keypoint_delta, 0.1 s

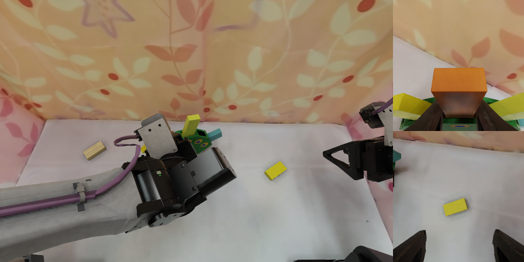R 301 384 178, -36 79 49, 93 26 27, 58. L -67 414 227, -21 46 86, 90 -26 36, 28. Camera 574, 0 86 52, 100 0 0

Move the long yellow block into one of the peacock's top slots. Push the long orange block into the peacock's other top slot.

R500500500496499499504501501 L500500500519495507480506491
